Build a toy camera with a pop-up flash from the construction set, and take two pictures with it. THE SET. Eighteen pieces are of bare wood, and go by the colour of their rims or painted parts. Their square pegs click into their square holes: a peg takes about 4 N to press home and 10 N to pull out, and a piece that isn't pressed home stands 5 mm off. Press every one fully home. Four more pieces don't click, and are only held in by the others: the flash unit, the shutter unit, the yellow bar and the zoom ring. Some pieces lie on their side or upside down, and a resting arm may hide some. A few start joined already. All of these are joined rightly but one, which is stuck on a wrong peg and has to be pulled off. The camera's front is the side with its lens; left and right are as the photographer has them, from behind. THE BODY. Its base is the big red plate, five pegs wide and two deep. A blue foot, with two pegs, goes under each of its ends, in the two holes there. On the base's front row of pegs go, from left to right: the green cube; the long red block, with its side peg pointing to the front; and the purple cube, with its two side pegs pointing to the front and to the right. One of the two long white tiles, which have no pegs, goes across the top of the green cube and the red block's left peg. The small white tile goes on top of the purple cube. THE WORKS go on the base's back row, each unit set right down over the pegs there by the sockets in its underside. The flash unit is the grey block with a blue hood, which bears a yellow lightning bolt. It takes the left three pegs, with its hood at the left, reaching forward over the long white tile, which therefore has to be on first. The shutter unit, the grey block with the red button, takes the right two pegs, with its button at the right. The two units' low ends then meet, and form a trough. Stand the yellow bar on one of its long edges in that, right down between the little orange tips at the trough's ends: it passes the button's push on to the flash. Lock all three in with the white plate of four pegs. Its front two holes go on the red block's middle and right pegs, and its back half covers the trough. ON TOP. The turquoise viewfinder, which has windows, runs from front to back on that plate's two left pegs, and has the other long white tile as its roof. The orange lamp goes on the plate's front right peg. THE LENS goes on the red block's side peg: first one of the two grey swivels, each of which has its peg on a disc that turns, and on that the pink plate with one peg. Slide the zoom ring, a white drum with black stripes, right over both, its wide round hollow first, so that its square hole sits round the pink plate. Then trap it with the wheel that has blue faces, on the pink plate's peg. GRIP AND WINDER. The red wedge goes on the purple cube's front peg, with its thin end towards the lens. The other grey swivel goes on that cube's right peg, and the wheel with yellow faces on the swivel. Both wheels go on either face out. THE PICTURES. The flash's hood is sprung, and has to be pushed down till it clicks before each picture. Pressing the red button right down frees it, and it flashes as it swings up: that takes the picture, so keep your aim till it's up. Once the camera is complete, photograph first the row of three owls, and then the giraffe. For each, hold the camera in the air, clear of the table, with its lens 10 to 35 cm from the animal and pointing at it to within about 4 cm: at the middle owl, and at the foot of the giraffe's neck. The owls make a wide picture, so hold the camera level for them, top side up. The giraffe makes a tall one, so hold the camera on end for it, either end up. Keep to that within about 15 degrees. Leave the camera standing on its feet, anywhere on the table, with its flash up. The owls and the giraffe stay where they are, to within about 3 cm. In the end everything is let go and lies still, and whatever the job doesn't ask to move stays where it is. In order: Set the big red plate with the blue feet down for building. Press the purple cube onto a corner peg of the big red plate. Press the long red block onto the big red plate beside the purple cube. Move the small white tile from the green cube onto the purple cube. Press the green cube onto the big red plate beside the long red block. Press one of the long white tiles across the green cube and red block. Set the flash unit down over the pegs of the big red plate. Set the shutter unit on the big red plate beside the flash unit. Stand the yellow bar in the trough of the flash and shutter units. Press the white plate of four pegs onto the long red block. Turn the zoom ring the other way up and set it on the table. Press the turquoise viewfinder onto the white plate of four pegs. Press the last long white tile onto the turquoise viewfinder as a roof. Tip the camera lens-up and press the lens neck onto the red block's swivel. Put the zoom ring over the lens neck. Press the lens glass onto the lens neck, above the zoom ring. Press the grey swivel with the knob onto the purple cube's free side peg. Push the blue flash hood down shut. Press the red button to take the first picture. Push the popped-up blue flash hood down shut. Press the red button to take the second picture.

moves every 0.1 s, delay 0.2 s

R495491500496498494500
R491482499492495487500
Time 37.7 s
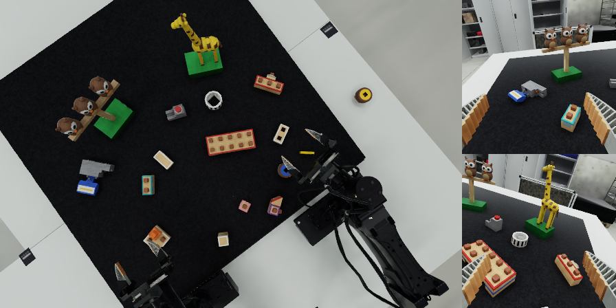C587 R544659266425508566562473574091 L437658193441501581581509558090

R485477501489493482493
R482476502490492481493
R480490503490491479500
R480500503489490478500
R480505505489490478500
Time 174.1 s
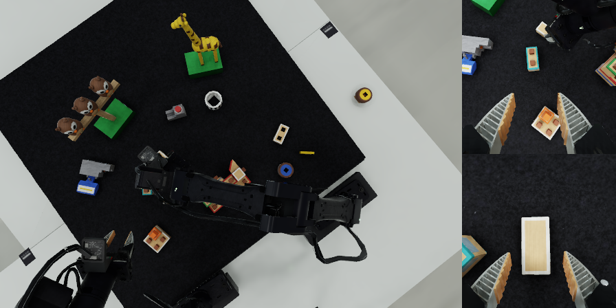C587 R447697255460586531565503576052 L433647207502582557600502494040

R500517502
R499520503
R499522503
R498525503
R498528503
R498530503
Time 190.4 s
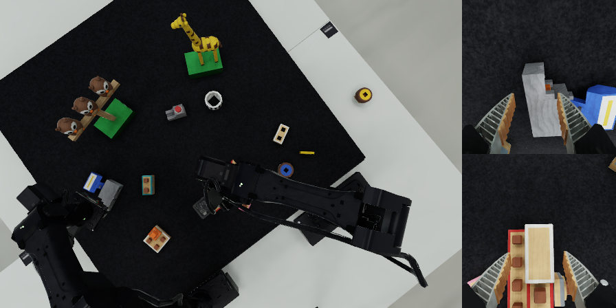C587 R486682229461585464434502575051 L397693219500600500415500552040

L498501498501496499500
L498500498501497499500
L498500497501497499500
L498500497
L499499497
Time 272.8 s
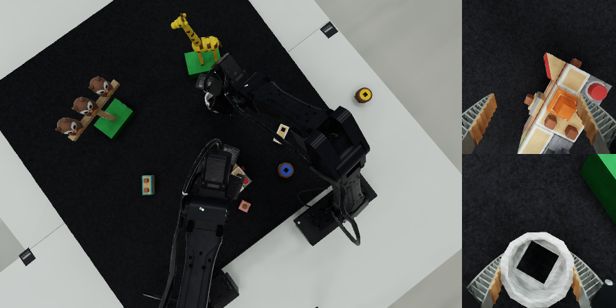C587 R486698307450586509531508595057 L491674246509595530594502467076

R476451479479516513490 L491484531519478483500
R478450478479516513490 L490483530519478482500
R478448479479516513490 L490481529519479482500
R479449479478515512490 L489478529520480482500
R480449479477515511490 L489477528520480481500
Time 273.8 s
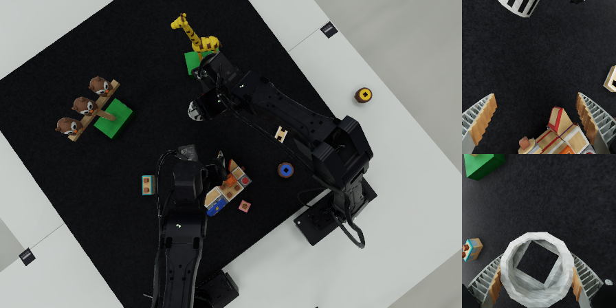C587 R475683293435575487557559557057 L482672256515576564594469515076

R485449475476511508490 L485467518523484479500
R486449475475511507490 L485465515523485479500
R486448475475510506490 L484463513524486479500
R487448474475510505490 L484461510525487479500
R488448473474509505490 L484460508525488479500
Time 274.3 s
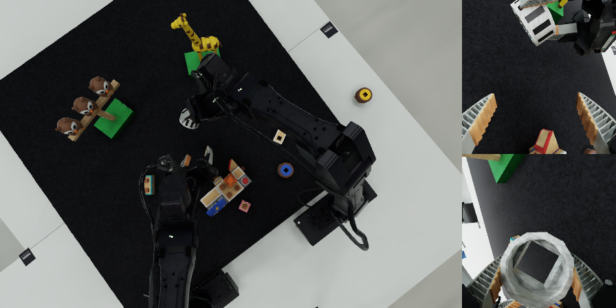C587 R471674284430567476562575526057 L476669257514560579579446527076

R491448471474508504490 L485458505525489478500
R492448471474508503490 L485457503526490478500
R493449470474507502490 L485456498527492478500
R493449469474506502490 L486455495527493479500
R494451468475505501490 L488454493527494480500
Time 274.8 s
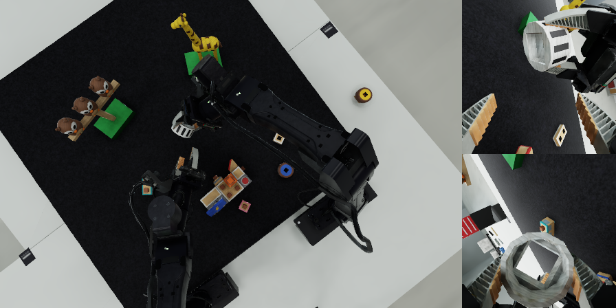C587 R468665276426557465563577492057 L470664256511540591558423527076

R496454469477504501490 L490454493526496482500
R497458472481503501490 L492457493523497485500
R498464475486502502490 L494460492521499487500
R499471478490501503490 L496463492519500489500
R500476481493501503490 L497466493518500491500
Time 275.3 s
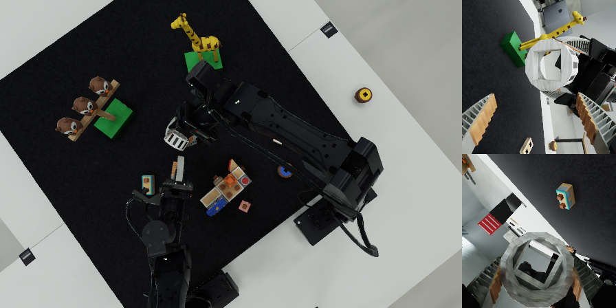C587 R465655266425548455565568466057 L465658251508519598536408514076

R500478483495500503490 L497470494516500493500
R500477485497500504490 L497472494515500494500
R500477486498499505490 L497474494513500495500
R501478489499499505490 L497476494516501492500
R500479491500499505490 L497477493518501489500
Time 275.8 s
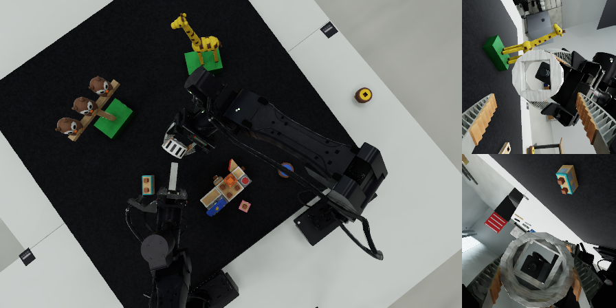C587 R465653261425545452565563458057 L464654248508506600524403504076

R501480493501499505490 L498479495516501491500
R501481493502499505490 L499482497512501495500
R501481493502499505490 L499480499511501499500
R501481493502499505490 L499484499508501500500
R501482494502499505490 L499489500506501500500
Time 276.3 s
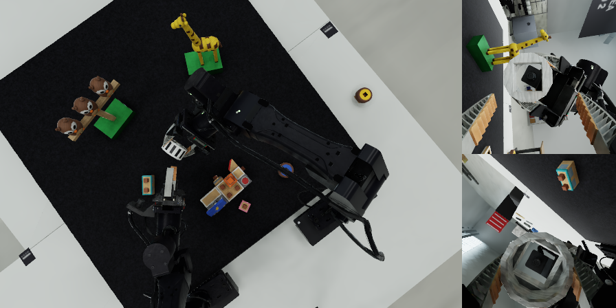C587 R465653260425544451565562456057 L464651247507494600514401493076

R500488497501499503490 L499492500505500500500
R500497499 L499494500504500501500
R499503500 L500495500
R499503501 L500497500
R499503501
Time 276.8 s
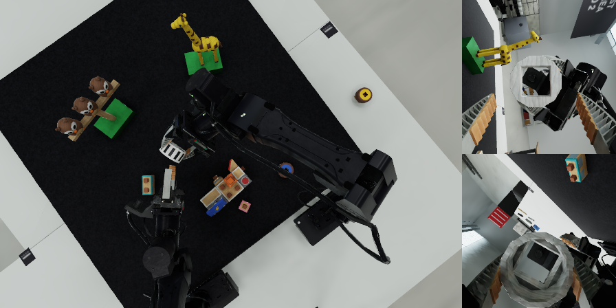C587 R465647258423542451562566458057 L463648247507489599514402488076

R499503501
R499503501
R499503501
R499503501
R499503501
R499503501
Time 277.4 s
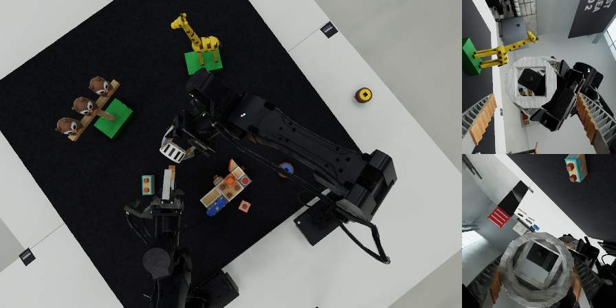C587 R465647258423542451563566458057 L463647247507487599514402486076

R499502501 L502502509497502502500
R500502500 L503503517494503504500
L503502517494503504500
L504501518496502503500
L505503516497502502500
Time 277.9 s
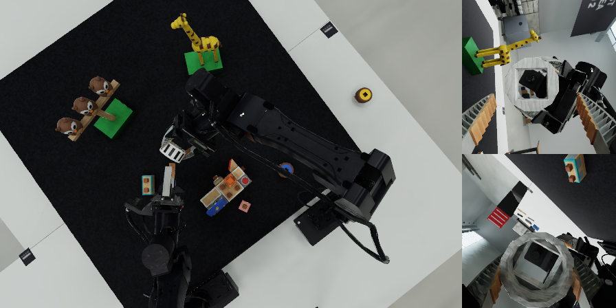C587 R465648259424542451563565458057 L463648249509490599515402489076

L504503516497501502500
L505499512
L505497510
L504497511
L504498512
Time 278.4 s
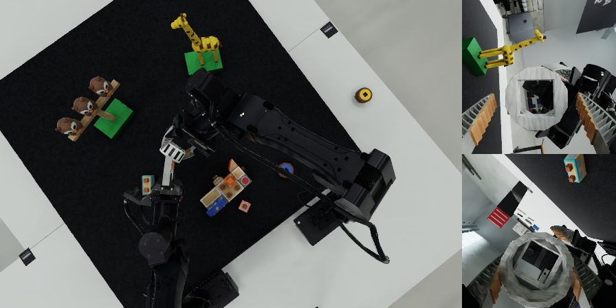C587 R465648259424542451563565458057 L463648254510493599517402492076

L504497513
L504497512
L503497509
L502497506
L502497504
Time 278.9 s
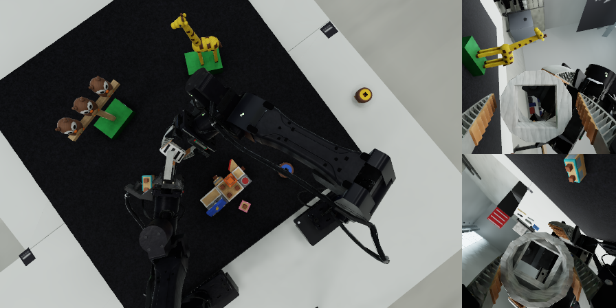C587 R465648259424542451563565458057 L464648257511494599517402492076

L502497504
L502496504
L502496504
L501497503
L500498502
hold
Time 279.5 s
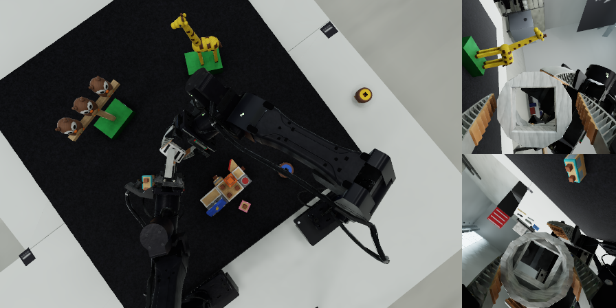C587 R465648259424542451563565458057 L464648258511494599518402492076

hold
hold
hold
L501499500501501499460
L501499500501501499460
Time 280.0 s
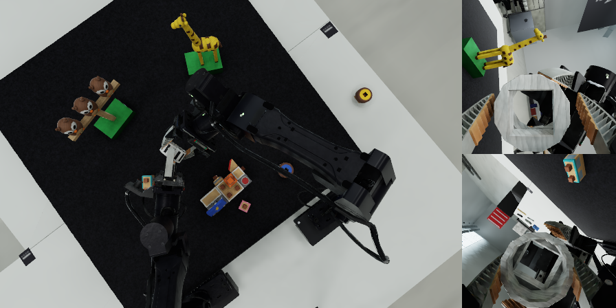C587 R465648258424542451563565458057 L464648258510494599518402492076

L501499500501501500477
L501498500501501500478
L500498500501500500478
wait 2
R500500500500500500514 L500498500
R500500500500500500510 L500498499
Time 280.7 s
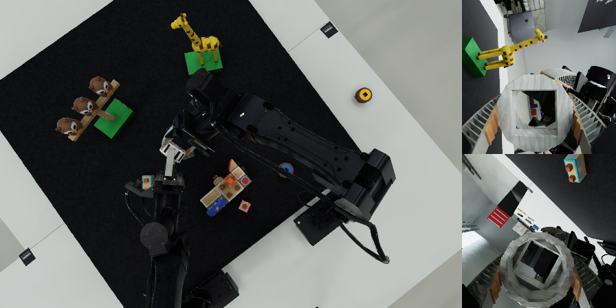C587 R465648259424542451563565458057 L464648258510494599518402493058

R500500500500500500508
hold
hold
hold
hold
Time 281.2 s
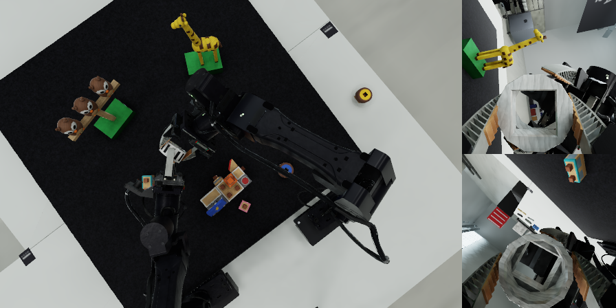C587 R465648258424542451563566458067 L464648258510494599518402492058

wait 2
R508496506
R516491511
R523487515 L497502497
R527481518 L493504495
R530483524506501500500 L492504495
R531487528512502500500 L492504496
R529491526514502500500 L494504497
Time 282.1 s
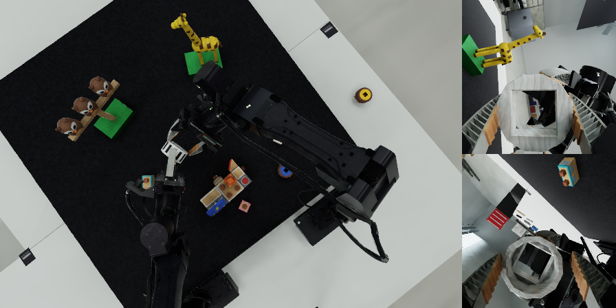C587 R472648264424544452564565458067 L464648258512493599518402491058

R529497528517502498500 L494515509495499505490
R529501530519502497500 L492525520490499510490
R525502526518502496500 L492528524489499512490
R527503527519501495500 L495532529486500515490
R530503528521501494500 L499536531484501518490
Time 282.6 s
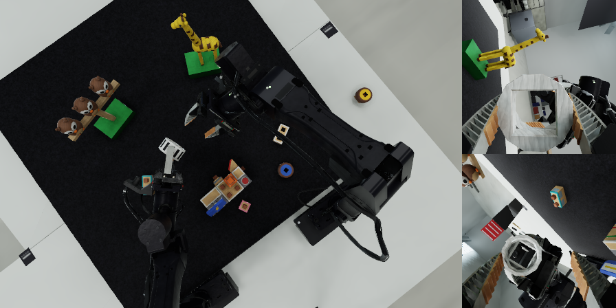C587 R481650274424552461565569467067 L463649261511496599522403493058

R526501523518500495500 L501532526486501516490
R530502525519500494500 L505536526485502517490
R533505525520500492500 L508539526483503519490
R529504521517500493500 L506534522485502516490
R533508521517499491500 L508534521485503518490
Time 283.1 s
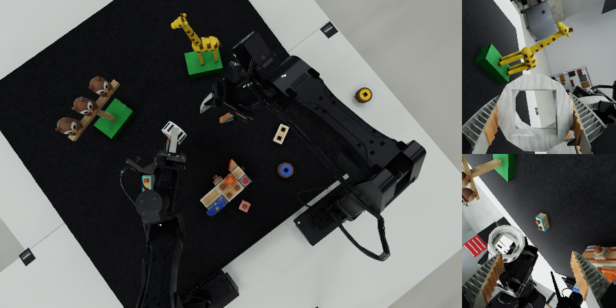C587 R490653283428564474569570481067 L463656272513510599539408504058

R537511521517498489500 L509537520484503519490
R532510517514498490500 L508534518485503517490
R536510518515498489500 L510535516484504518490
R539510518516497487500 L511537514484505519490
R535507515513497489500 L509533512486504517490
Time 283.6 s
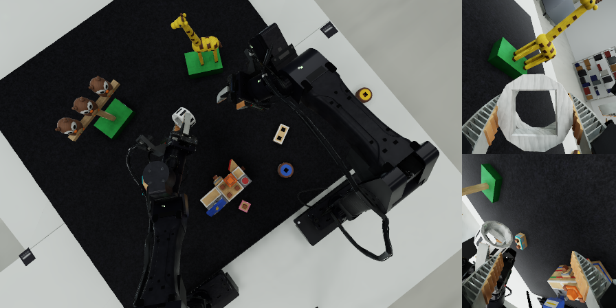C587 R501657292435575487576565496067 L468663281515526595556418513058

R539507516514496487500 L512535510485505518490
R542508516514495486500 L513537509484506519490
R537507512512496487500 L510532508486506517490
R541507512511495486500 L512532506486507517490
R543507511512494484500 L513535504484508519490
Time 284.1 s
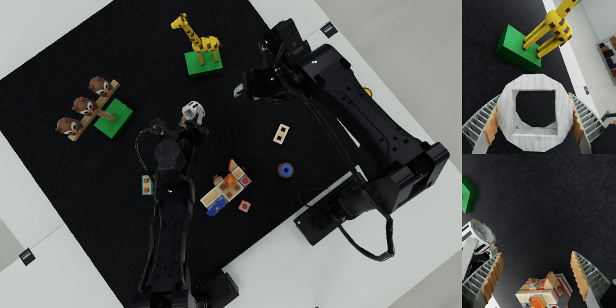C587 R513661298446584498584554510067 L473670287516540590572433517058

R538505509510495486500 L511531503486507516490
R543505509510495484500 L513532501486508517490
R546505509510493483500 L514534498485509519490
R541504507508494485500 L510531498486508517490
R544504506507494484500 L513531497486510517490
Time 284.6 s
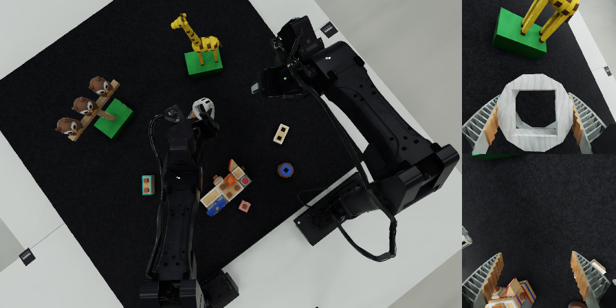C587 R526664303460592507590537522067 L479675291517553583584448516058

R546503505507493482500 L513533495485511518490
R540502502506494484500 L510530495487509516490
R545501502505493483500 L512531493486510517490
R548501501505492481500 L514532490485512518490
R542500500503493484500 L510528492487510516490
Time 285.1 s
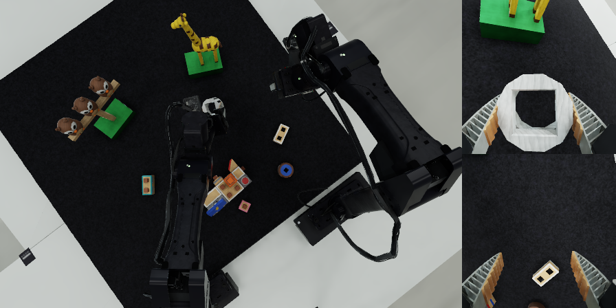C587 R539666307476596514593519533067 L486680293516564575593466509058

R530499498502495488500 L512531489486512517490
R517497497500497493500 L513534486484514519490
R511497496500499496500 L515536485483516520490
R509497496 L516536483484516520490
R507497496 L510533482485513517490
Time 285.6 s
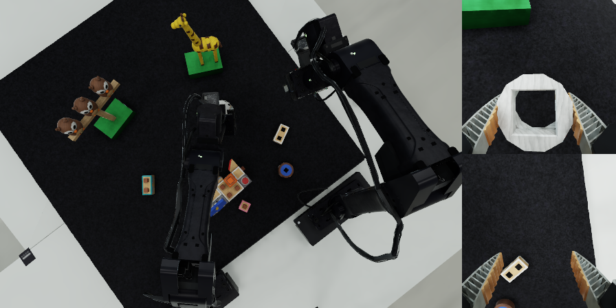C587 R549667308488598516591505540067 L492685293515574566599483497058

R507496497 L504532483487510514490
R506496497 L500530486489507511490
R505498498 L498528487491506509490
R503499499 L500526488492505508490
L501523490492505507490
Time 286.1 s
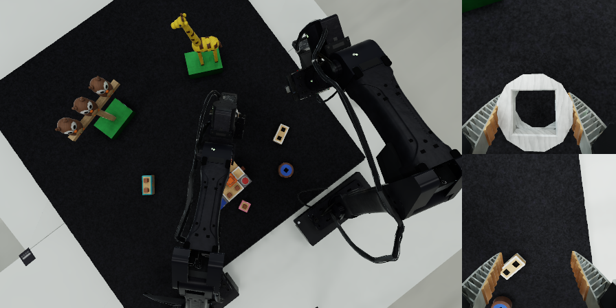C587 R550666307489598516591503541067 L497691290512582556599497484058

L500521491493504506490
L499521492494502505490
L497522492494501504490
L497522492495501504490
L498522492495501503490
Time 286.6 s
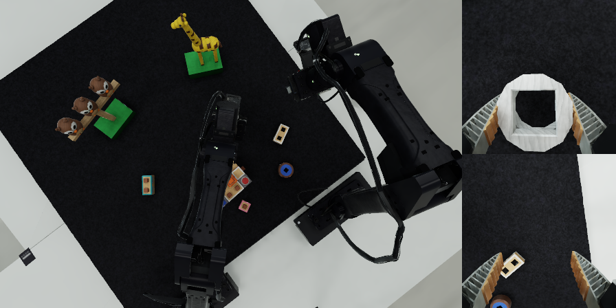C587 R551666307490598516591503540067 L498694289511584553598500480058

L498520492495501503490
L498519492495501503490
L498520491494501503490
L498520491494501503490
L498520491494501503490
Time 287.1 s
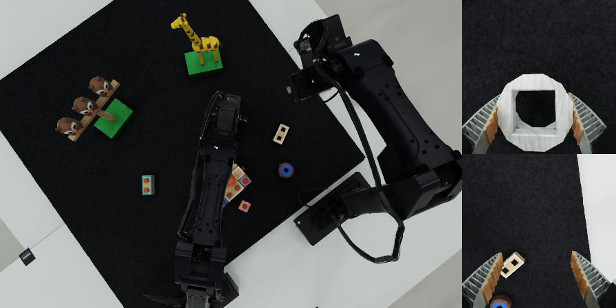C587 R551666307490598516591503540067 L498695290511584554598501479058

L498517492495500503490
L498511493496500502490
L498505495
L499502496
L499502498
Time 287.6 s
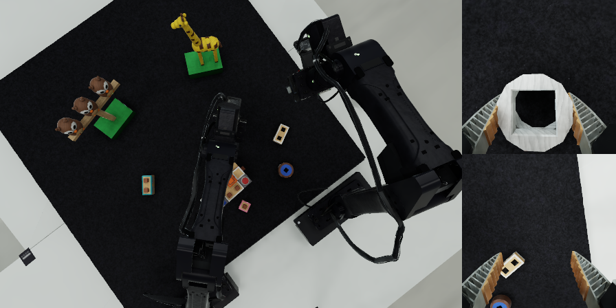C587 R551666307490598516591503540067 L498699288509586550598502479058

hold
hold
hold
L500502501499500503490
L500505502498501506490
L500507503497501508490
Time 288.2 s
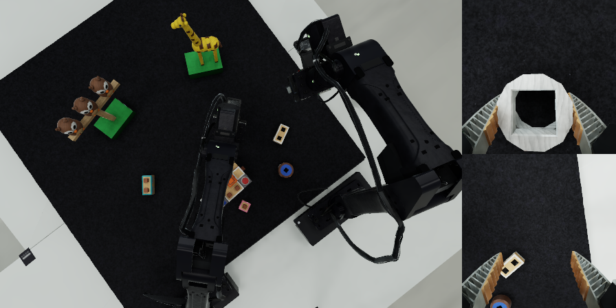C587 R551666307490598516591503540067 L498700287508587549598502479058

L501503504499501506490
L500500503500500504490
L499502502
L498501503
L499502502
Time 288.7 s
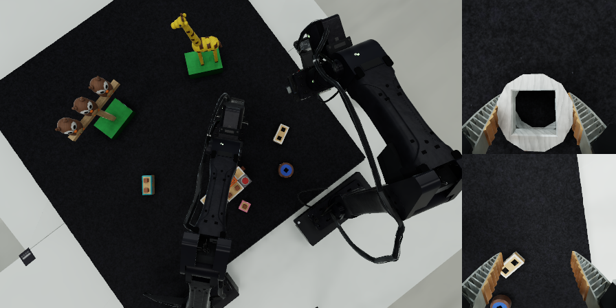C587 R551666307490598516591503540067 L498703287503588546597508478058

L499501502
L499501502
L498501502
L498501503
L499501502
L499501502
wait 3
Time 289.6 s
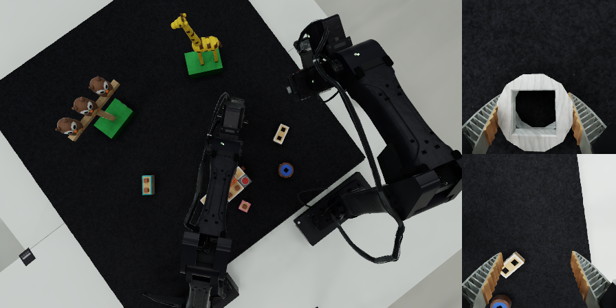C587 R551666307490598516591503540067 L498703288502588547597509478058

hold
hold
L500501499500500500514
L500501499500500500509
L500501499500500500507
hold
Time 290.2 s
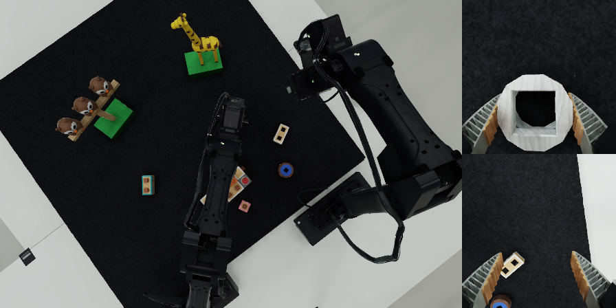C587 R551666307490598516591503540067 L498703288502588547597509478063

L501497500
L500497500
L501498500
L500498500
L501497500
L501488498
L501479496
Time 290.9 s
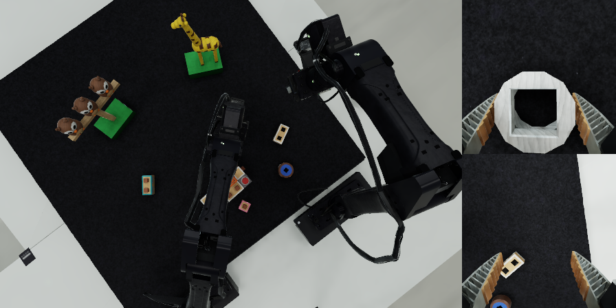C587 R551666307490598516591503540067 L497704288502589546597510478067

L501471493
L501463491
L493443492500503501500
L485427493500506504500
L469427490498512508517
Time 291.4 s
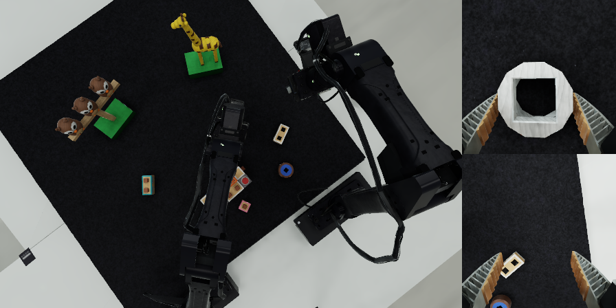C587 R551666307490598516591503540067 L497701285501590544597510478067

L454432485496516511517
L447451477493518512509
L449466474492519512500
L463476475492518510500
L468478476493519509500
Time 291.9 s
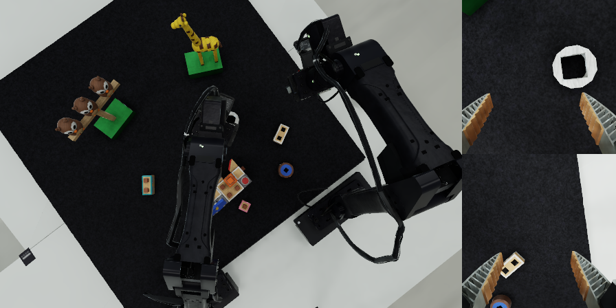C587 R551666307490598516591503540067 L483682283497591541591519464083

L468477476494520508500
L469476479495518506500
L466477477495518506500
L466480474494520506500
L472482476494518505500
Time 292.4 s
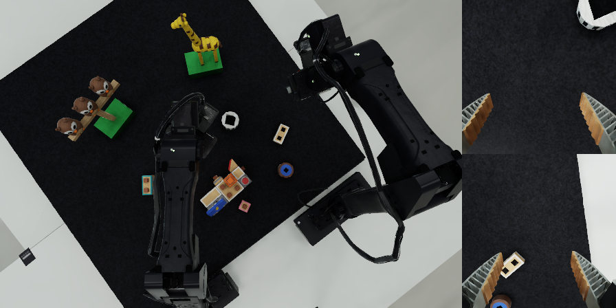C587 R551666307490598516591503540067 L469679275493595531579524444083

L472483473494519505500
L471483472493520504500
L475484473494519503500
L473484472494519503500
L473485468493521502500
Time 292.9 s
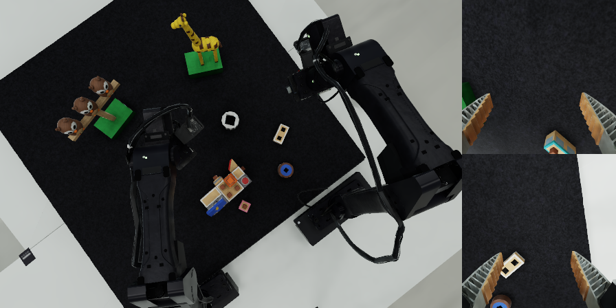C587 R551666307490598516591503540067 L456677268492597524564523427083

L479486471494519501500
L477487469493520501500
L477489467493521500500
L482489470494519499500
L481491467494520499500
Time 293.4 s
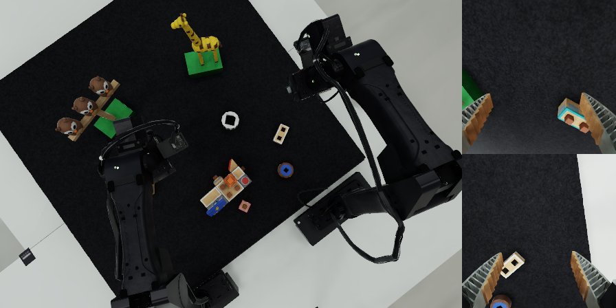C587 R551666307490598516591503540067 L444676259492598516545518413083

L481492465493522498500
L486492469494519498500
L485497468495520497500
L486503466495521496500
L488503469496519496500
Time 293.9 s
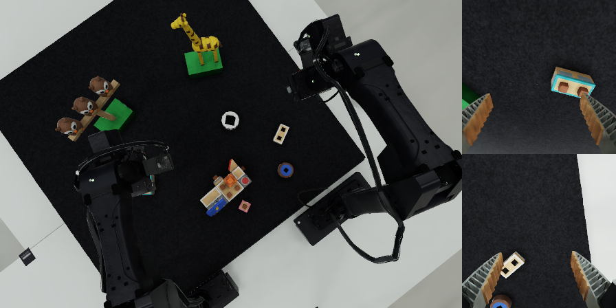C587 R551666307490598516591503540067 L434678248494599508525509404083

L490506478498515497500
L495508486500512497500
L499510490501510497500
L499507492502507498500
L499501496503504498500
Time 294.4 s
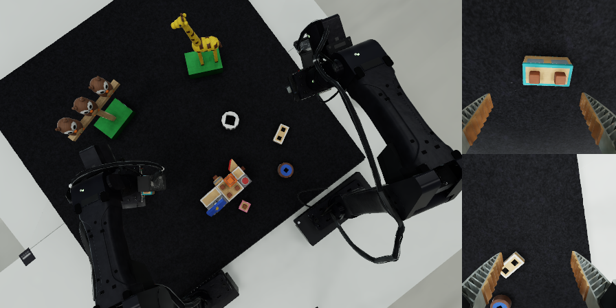C587 R551666307490598516591503540067 L429685238498600500507500400083

L500498498504503498500
L501496499504501498500
L502498498503501498500
L502498498
L501498498
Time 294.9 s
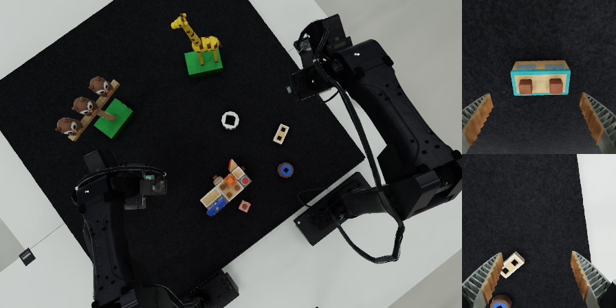C587 R551666307490598516591503540067 L429690236498600500501500400083

L502498497
L502497497
L502494498
L501491498
L501490498
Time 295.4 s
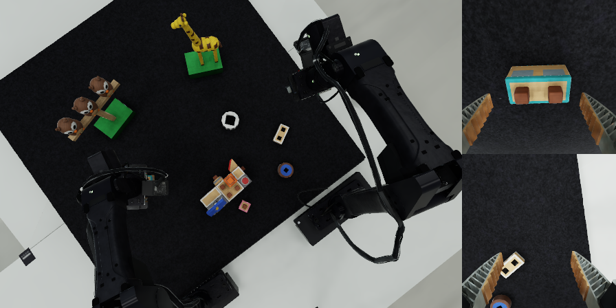C587 R551666307490598516591503540067 L429694236498600500500500400083

L502490497
L502490497
L502491497
L503494497
L503497497
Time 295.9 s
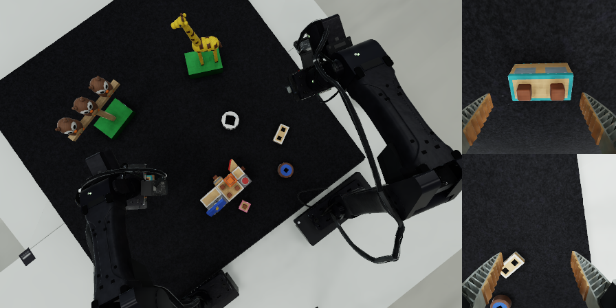C587 R551666307490598516591503540067 L428692236499600503501503400083

L502500497
L501500498
L500500500
L500500500
hold
